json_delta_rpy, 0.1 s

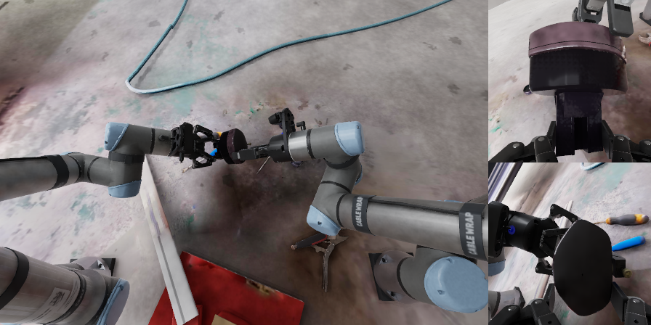R 352 2 210, 15 81 -56, 46 -56 -69, 65. L 397 71 152, 13 -83 -55, -97 1 -25, 52. Camera 78 -1 785, 39 -1 -92, -2 -100 0

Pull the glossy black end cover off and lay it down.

{"right": {"position": {"x": -0.9, "y": -2.1, "z": 0.4}, "rotation": {"roll": 0.1, "pitch": 0.2, "yaw": -0.1}, "grip": 0.27}, "left": {"grip": 0.13}}
